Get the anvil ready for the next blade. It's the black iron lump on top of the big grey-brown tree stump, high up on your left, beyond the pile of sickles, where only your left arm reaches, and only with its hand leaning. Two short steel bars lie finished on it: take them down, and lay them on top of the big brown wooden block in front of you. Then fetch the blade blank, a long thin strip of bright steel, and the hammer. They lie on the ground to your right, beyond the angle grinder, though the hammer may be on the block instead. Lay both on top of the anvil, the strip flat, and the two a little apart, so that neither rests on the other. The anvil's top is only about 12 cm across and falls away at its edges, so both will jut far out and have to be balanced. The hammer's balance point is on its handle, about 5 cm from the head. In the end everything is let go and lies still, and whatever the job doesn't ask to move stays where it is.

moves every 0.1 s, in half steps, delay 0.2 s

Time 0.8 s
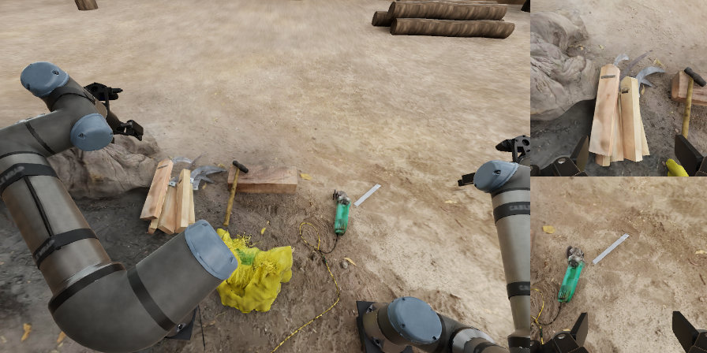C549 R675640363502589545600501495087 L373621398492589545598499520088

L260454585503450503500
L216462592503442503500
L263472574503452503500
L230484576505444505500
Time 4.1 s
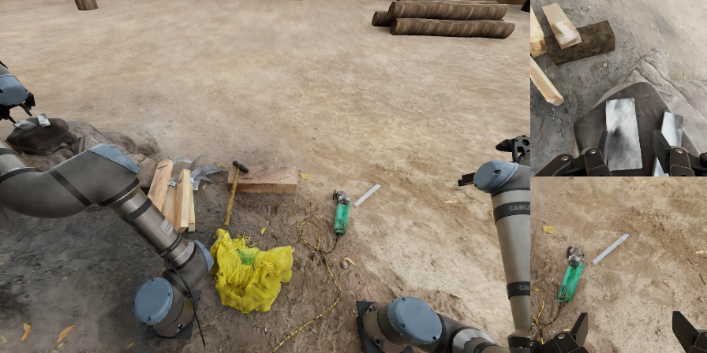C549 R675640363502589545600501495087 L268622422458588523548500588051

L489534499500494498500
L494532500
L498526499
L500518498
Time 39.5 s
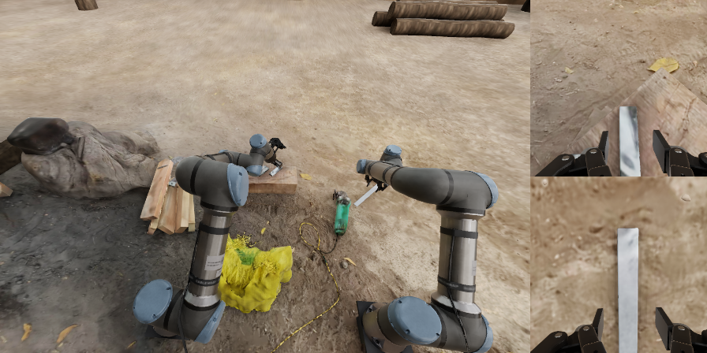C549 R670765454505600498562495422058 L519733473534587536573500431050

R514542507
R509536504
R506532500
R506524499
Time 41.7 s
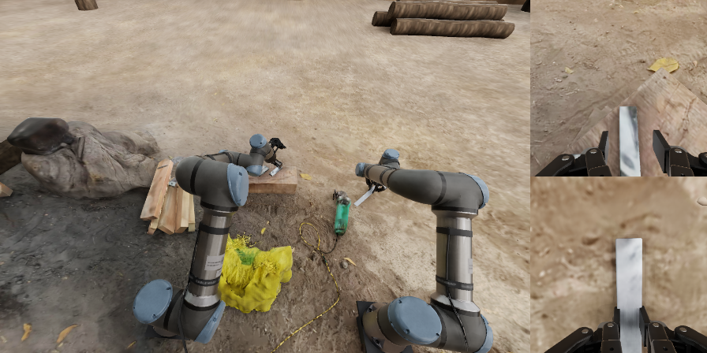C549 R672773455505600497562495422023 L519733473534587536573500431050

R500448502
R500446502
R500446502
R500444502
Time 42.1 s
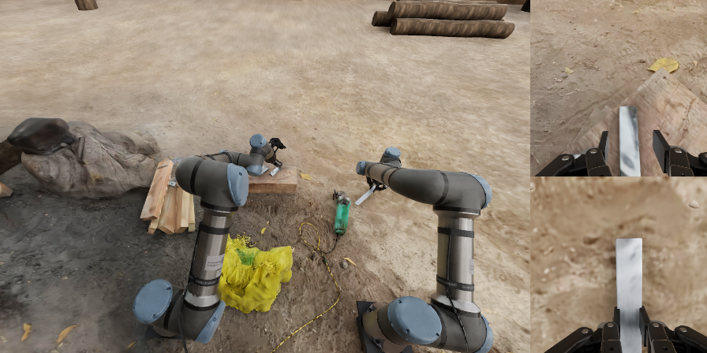C549 R672768455505600497562495422023 L519733473534587536573500431050

R500444502
R500444502
R500444502
R500444502
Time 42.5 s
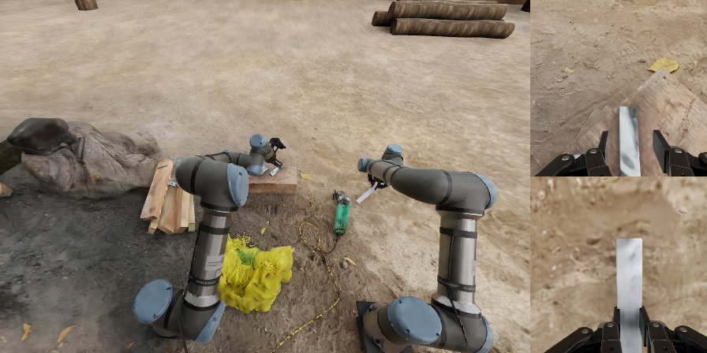C549 R672762455505600497562495422023 L519733473534587536573500431050

R500444502
R500442502
R500442502
R500442502
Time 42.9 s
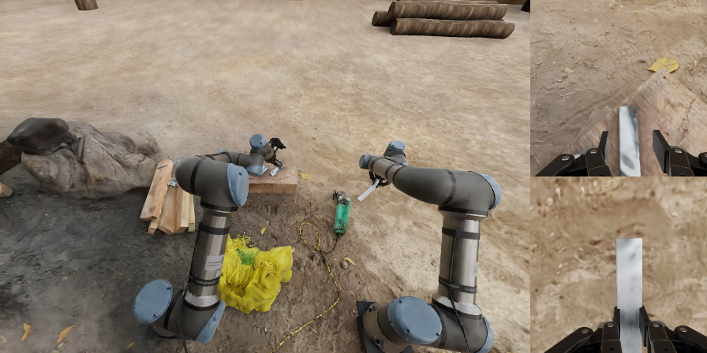C549 R672757455505600497562495422023 L519733473534587536573500431050

R501448504
R501452504
R500462502
R500472502
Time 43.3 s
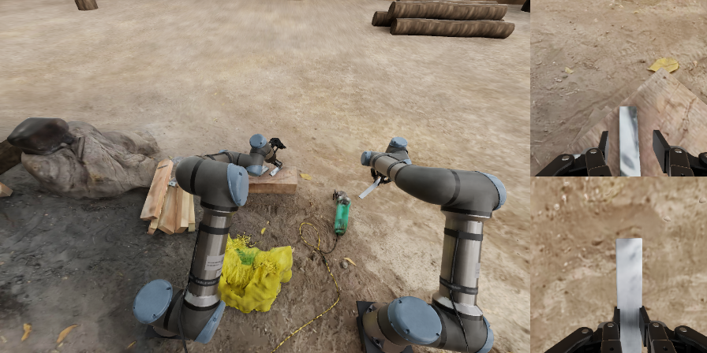C549 R672751455505600497562495422023 L519733473534587536573500431050

R500480502
R500486502
R499490502
R499492502
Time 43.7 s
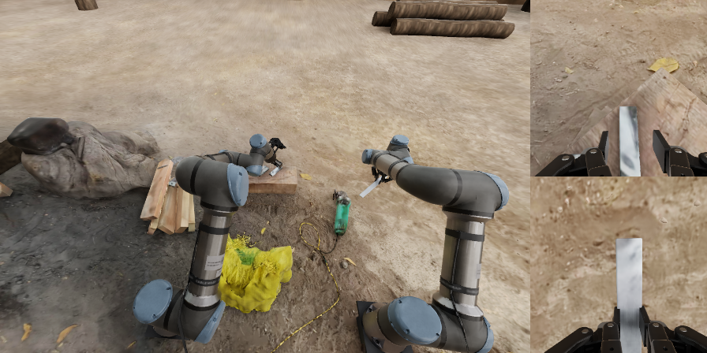C549 R672749455505600497562495422023 L519733473534587536573500431050

R499494502
R500496502
hold
hold
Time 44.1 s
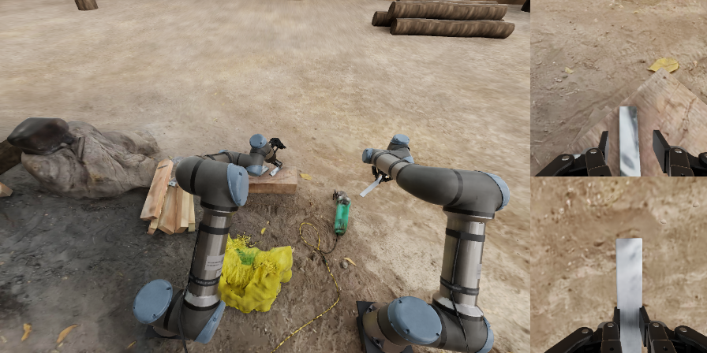C549 R672748455505600497562495422023 L519733473534587536573500431050

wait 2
L496496499
L483486496500506502500
L462472489499512504500
L435454481498520507500
L410438471496528509500
L389420460495534512500
L371408446493542512500
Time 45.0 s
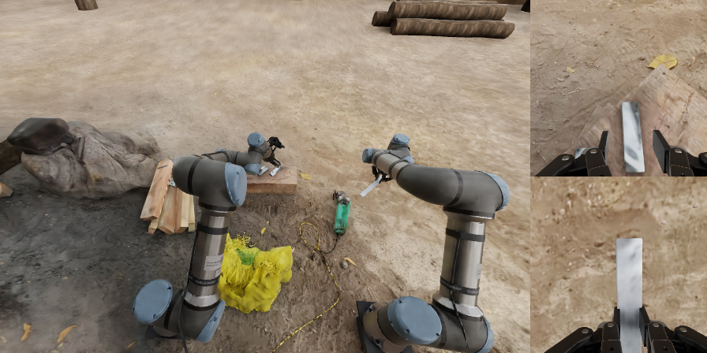C549 R673748455505600497562495422023 L514729471534588533569501427050

L359396432493546512500
L351388418492550510500
L352384403493552506500
L355384390495554503500
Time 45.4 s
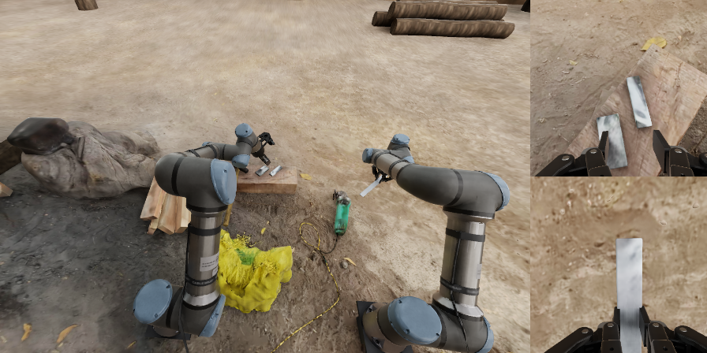C549 R673748455505600497562495422023 L499718465534591525555502416050

L363386382496554499500
L374392377497552497500
L389400379499548494500
L405412384499542494500
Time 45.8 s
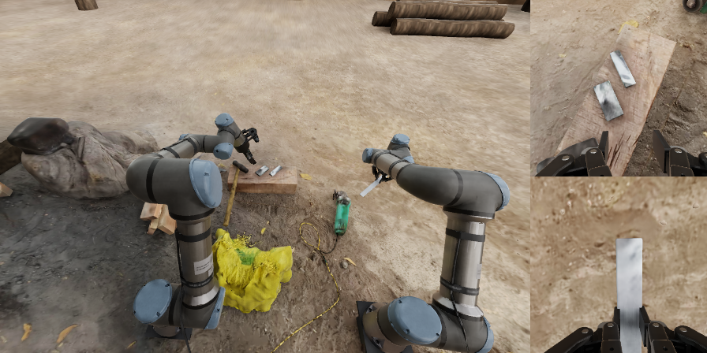C549 R673748455505600498562495422023 L482704452537592515535501406050

L422424396500536494500
L439440412500530494500
L457456435500522494500
L473472457501514496500
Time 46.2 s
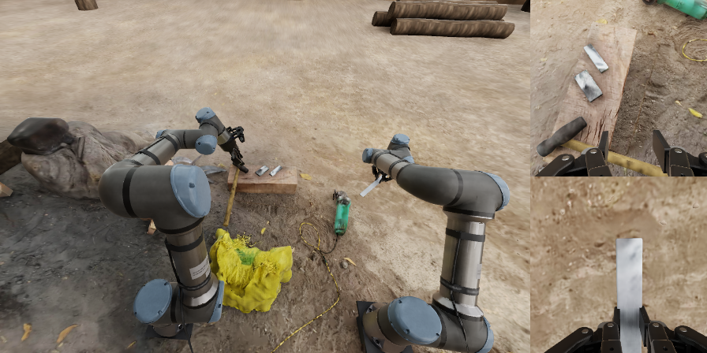C549 R673748455505600498562495422023 L470693439542591508518500402050

L483484475500508498500
L490492486
L494496493
L497498497
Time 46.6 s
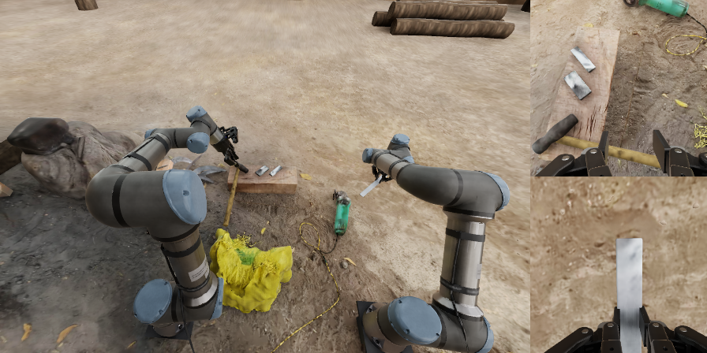C549 R673748455505600498562495422023 L467690434543590505512500401050

hold
R490498502
R468492512500502500490
R432482525500506500490
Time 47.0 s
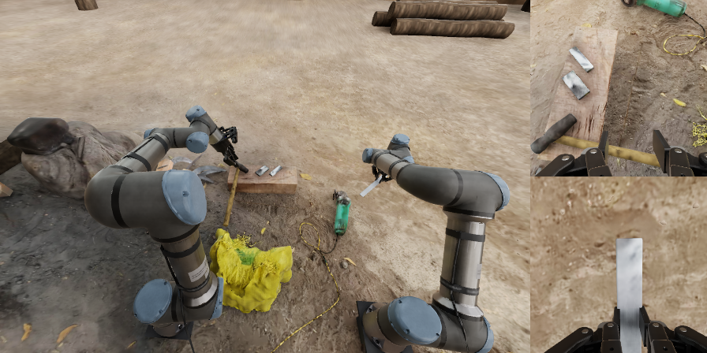C549 R673748455505600498562495422023 L467690433543590505512500401050

R385470543502510500490
R337456558502516500490
R288444566504520501490
R243432569504524501490
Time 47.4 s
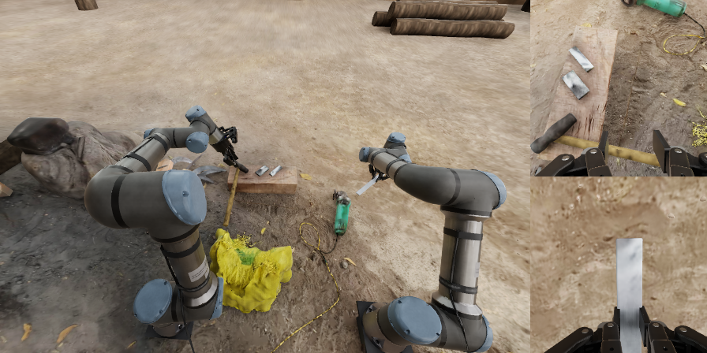C549 R664745458505600498560495420023 L467690433543590505512500401050

R289444553504520501490
R260436546502522501490
R229428537502524501490
R277440525502518501490
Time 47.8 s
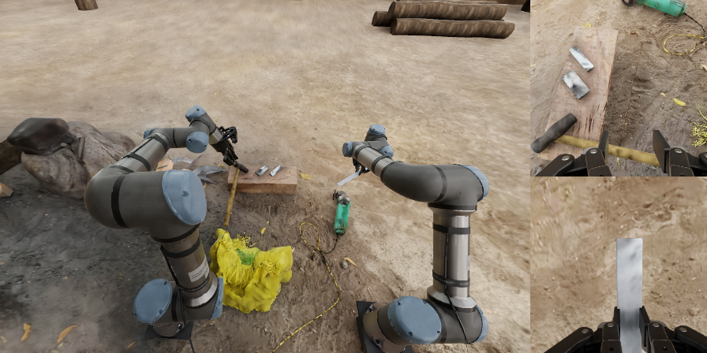C549 R637739466505600499552496415023 L467690433543590505512500401050

R238430517502522501490
R304448508502516501490
R260436497503520503490
R219424480503524503490
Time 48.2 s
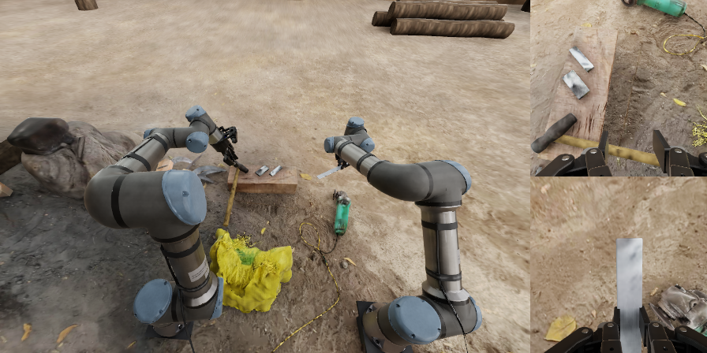C549 R608731469504600499545497411023 L467690433543590505512500401050

R266436481503520503490
R231426463503524503490
R302446467500518502490
R269436449500520502490
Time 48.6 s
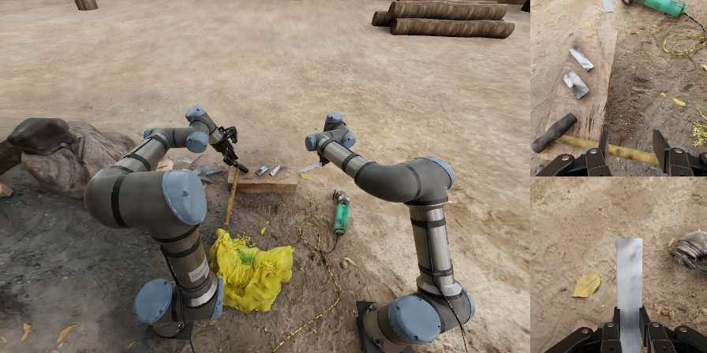C549 R578723468503600500537499407023 L467690433543590505512500401050

R243426429500524502490
R288440438500520502490
R267432420500522502490
R266430406501522504490
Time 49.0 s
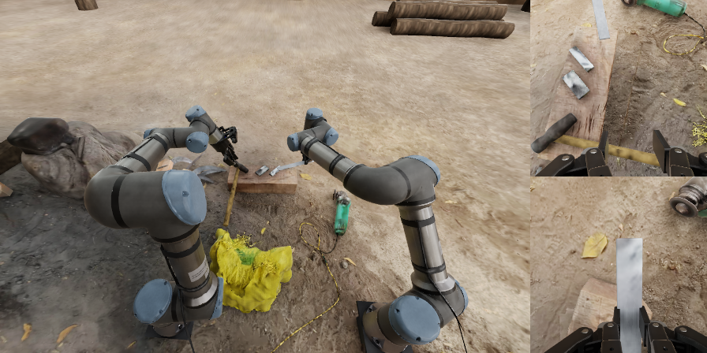C549 R550716461502600500528499404023 L467690433543590505512500401050

R316444423500516502490
R311442412500518502490
R322444407500516502490
R329446403500516502490
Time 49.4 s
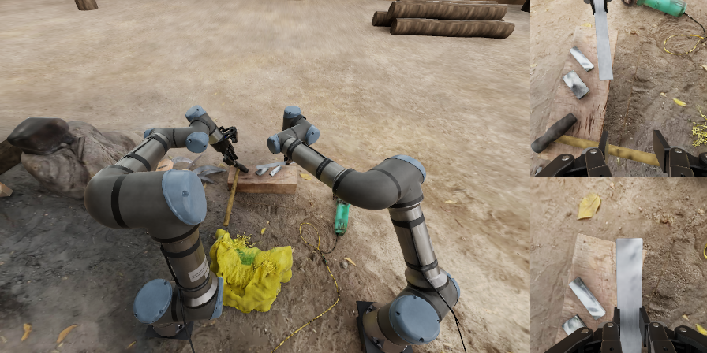C549 R526708452501600500521500402023 L467690433543590505512500401050

R349450410500516502490
R385462428500512502490
R424474451500508502490
R455484470
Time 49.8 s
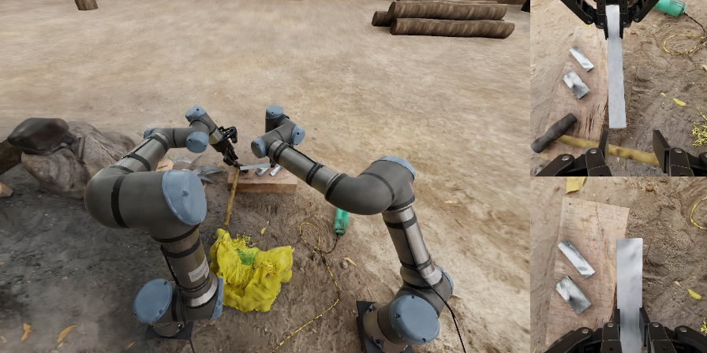C549 R506703441501600500514500401022 L467690433543590505512500401050

R476490485
R488494493
R493496496
R495496497
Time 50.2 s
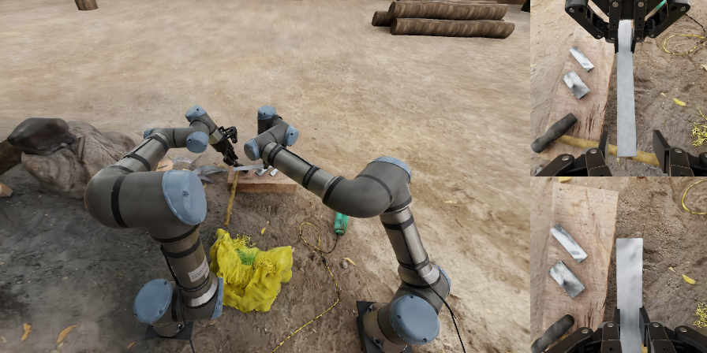C549 R501701438500600500512500401022 L467690433543590505512500401050

R496496499
R496498499
R498498499
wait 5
L511504501501500498500
L521510503500500494500
L532514504502500491500
L540518504502500491500
L543520506501500489500
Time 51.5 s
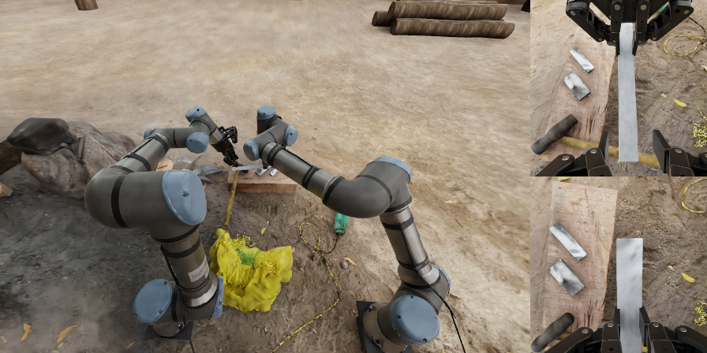C549 R501700437500600500512500401022 L468690434545589505512500401050

L545520505499500490500
L545520505499500490500
L547520507499500490500
L547520507500500492500
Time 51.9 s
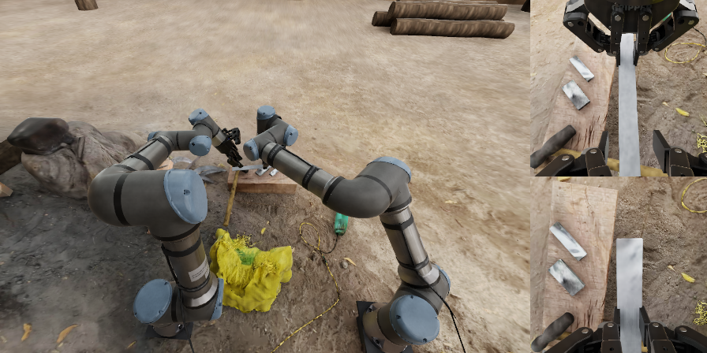C549 R501700437500600500512500401022 L473692434548587506512500401050

L547522507502500491500
L545524505502500491500
L543526506502500491500
L540528504500500494500
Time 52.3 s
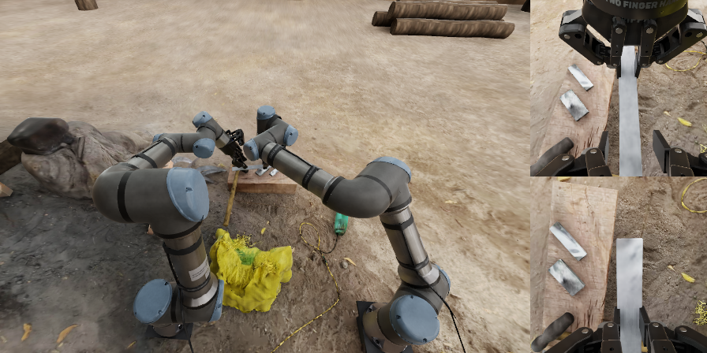C549 R501700437500600500512500401022 L479694435551585506512500401050

L538530505
L534530504
L530530503
L521524501500500498460
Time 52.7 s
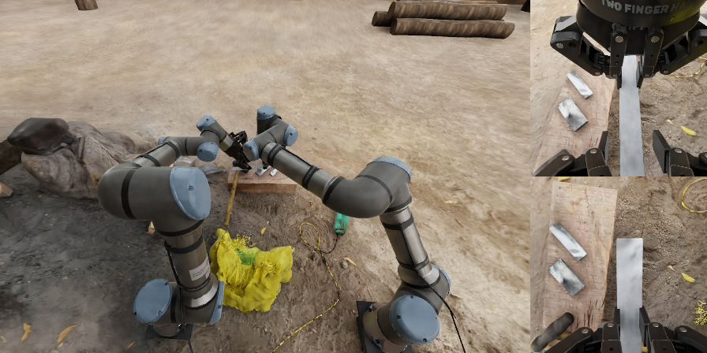C549 R501700437500600500512500401022 L484697436554584507512500401050

L515518500500500498460
L508512500500500498460
L504508499
L502506500500500500460
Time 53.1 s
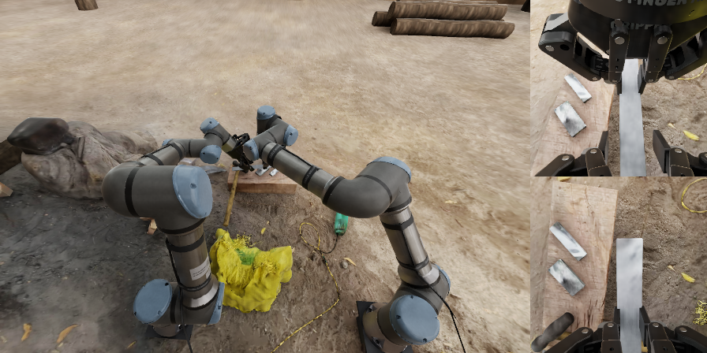C549 R501700437500600500512500401022 L486700436554584507512500401041

L502504500500500500474
L502504500500500500478
L500504500500500500478
R498500500498500500526 L500504500500500500478
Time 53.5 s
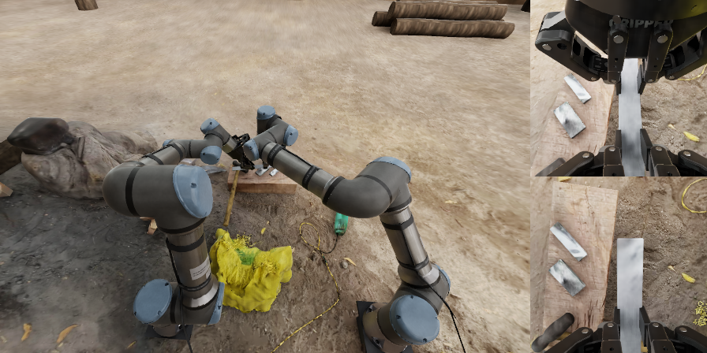C549 R501700438500600501512501401023 L486700436554584507512500401023

R498500500498500500526
R498500500498500500526
R498500500500500500526
R500504500500500498519
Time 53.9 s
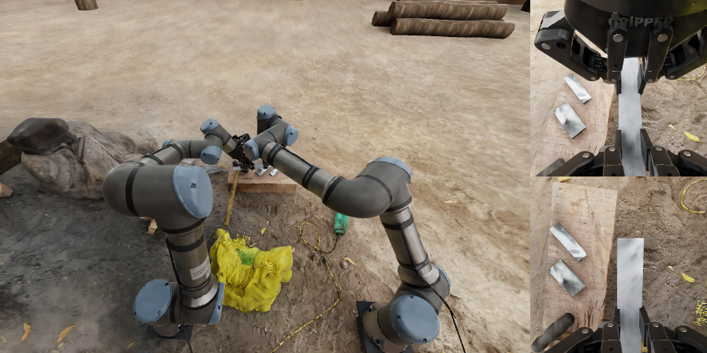C549 R501700438500600500512500401029 L487700436555584507512500401023

R500506500
R500504500
hold
R504494501 L494494500
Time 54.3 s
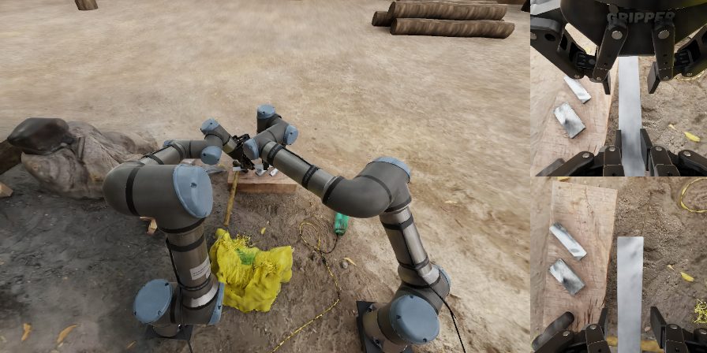C549 R501700438500600500512500401048 L486701436555584507512500401023

R508484500 L487486499
R511476501 L483480496
R513468503 L477472498
R516460504 L475468498
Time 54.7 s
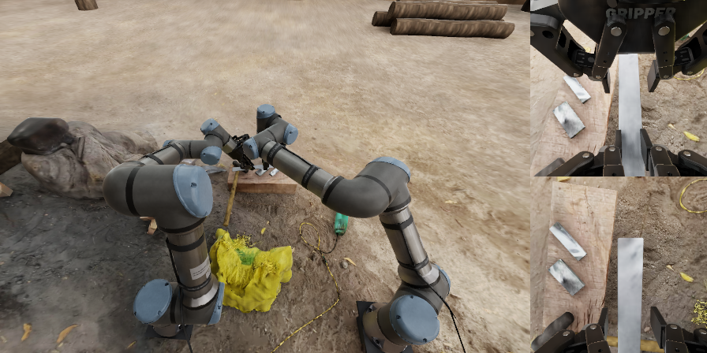C549 R501699437500600499512499401048 L486701436554584506512500401023

R517456504 L475466498
R516460504 L477470500
R515466502 L482474501
R513470503 L486480501
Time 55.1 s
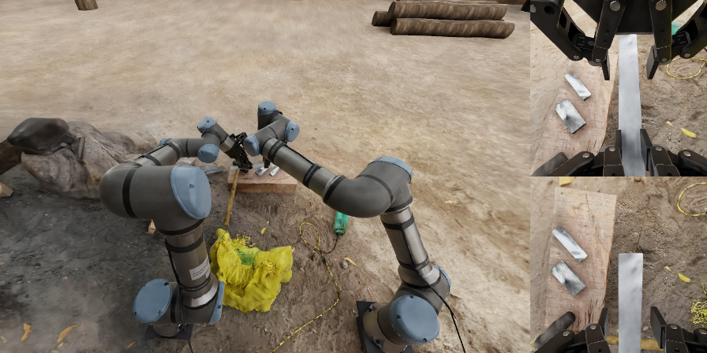C549 R502695438500600499512499401048 L483698436554584506512500401023

R511474501 L490482501
R509480502 L492486500
R507482502 L494488501
R507484502 L496490501
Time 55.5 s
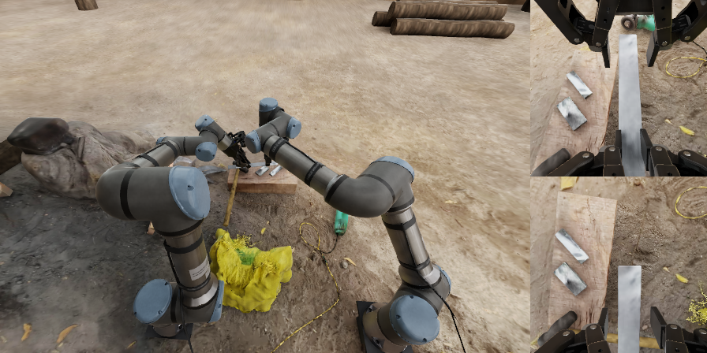C549 R504692438500600499512499401048 L481696435554584506512500401023

R507484502 L498492500
R507486502 L499492502
R507486502 L500492502
R507486502 L500494502
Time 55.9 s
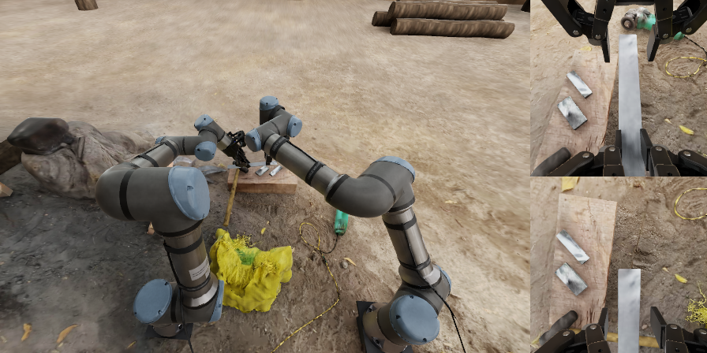C549 R504690438500600499512499401048 L481695435554584506512500401023

R507488502 L500494502
R507488502 L500494502
R507490502 L500494502
R505490503 L500494502
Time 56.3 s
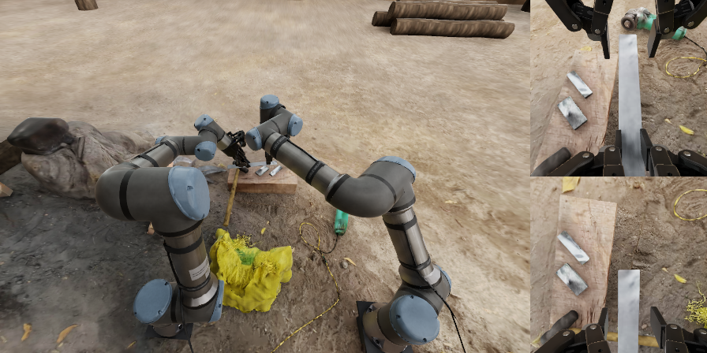C549 R504689438500600499512499401048 L481695435554584506512500401023

R505490503 L500494500
R505490503 L500494500
R507490502 L500496500
R507490502
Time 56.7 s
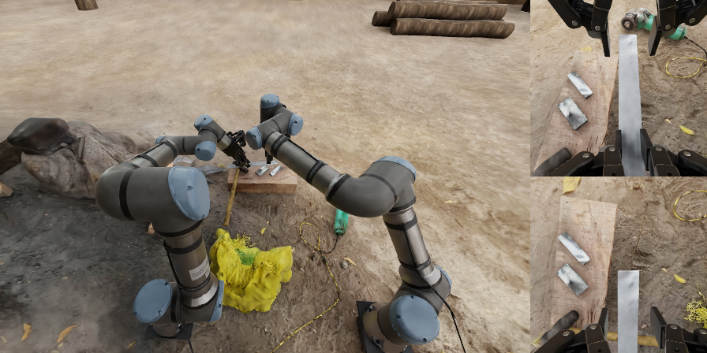C549 R505688438500600499512499401048 L481695436554584507512500401023

R507488502
R505488503
R504490501
R504492501
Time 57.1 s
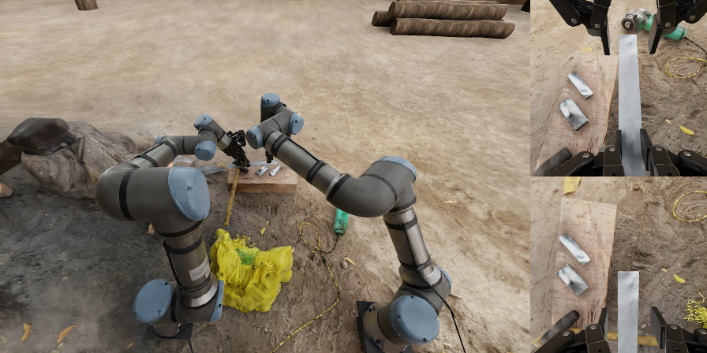C549 R505687438500600499512499401048 L481695436554584507512500401023

R504494501
R502496501
R502498501
hold
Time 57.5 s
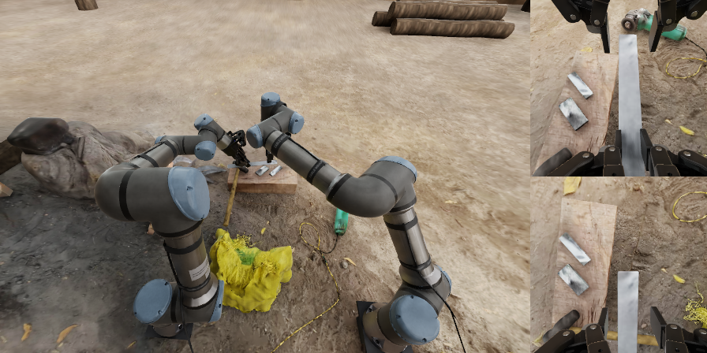C549 R505687438500600499512499401048 L481695436554584507512500401023

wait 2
L495500503498498500490
L482496511497494503490
L463490524495484505490
L438484538492474508490
L408476554488462511490
L379468570485450514490
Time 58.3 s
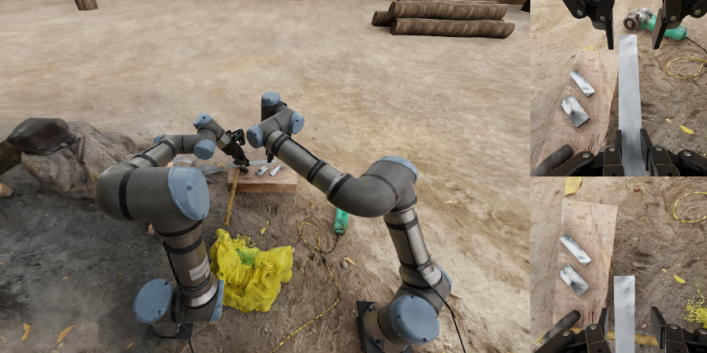C549 R506687438500600500512500401048 L479693437553584508516499401023

L349460579484438517490
L320450587482428519490
L292442590480416519490
L267432590481406521490
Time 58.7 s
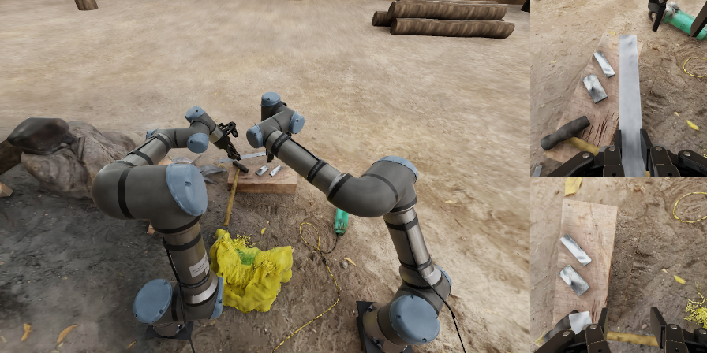C549 R506687438500600500512500401048 L464689446546588513537495407023

L315446567485426516490
L297438562485418516490
L276428554485412516490
L240414549486398518490
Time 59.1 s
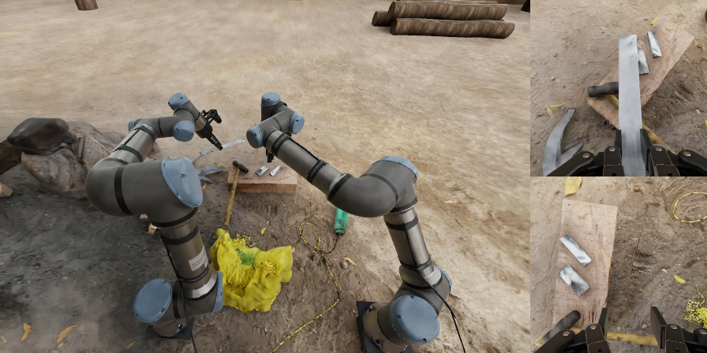C549 R506687438500600500512500401048 L439682456533592520567493426023

L289428537489416513490
L267418526491408515490
L250408514493400514490
L298426508495418512490
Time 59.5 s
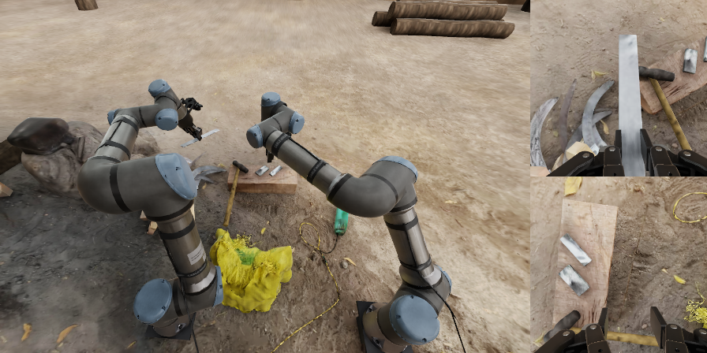C549 R506687438500600500512500401048 L411672461518595525590495456023

L272414494497408513490
L252402480500398515490
L301420480501418510490
L276406464501406512490
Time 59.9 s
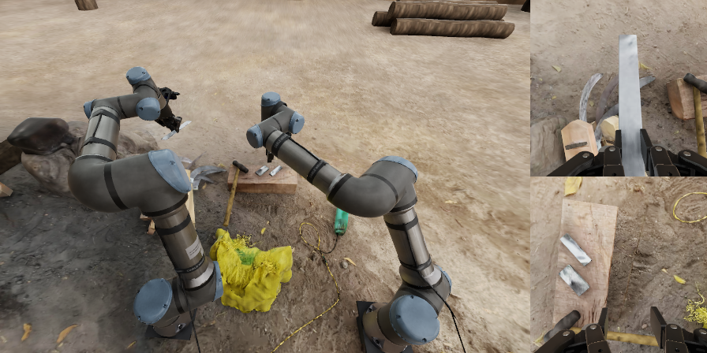C549 R506687438500600500512500401048 L384662462503596527600499493023

L262396447505400513490
L309416453505418511490
L290404437507410513490
L284396420510404514490
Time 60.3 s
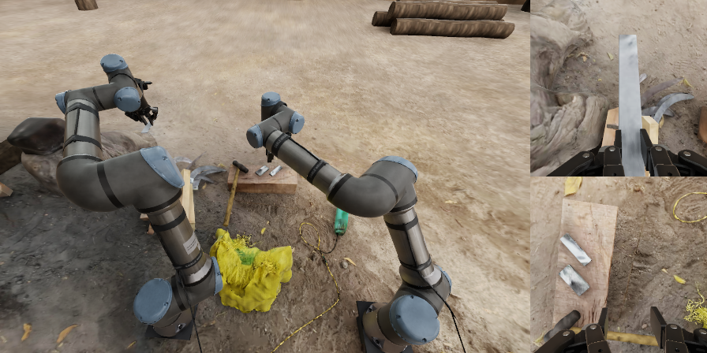C549 R506687438500600500512500401048 L357650457487596526595504532023

L329416434507424513490
L316406418510416514490
L313400405512412515490
L305390388515406517490
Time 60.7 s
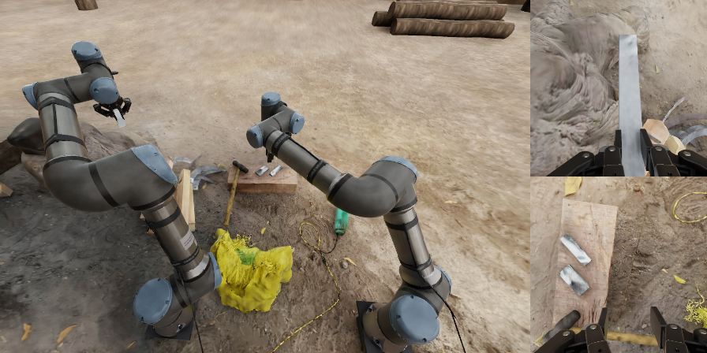C549 R506687438500600500512500401048 L334638449473594522577507563023

L304386378517404518490
L317388373519406518490
L337396376519414518490
L362408384518424516490
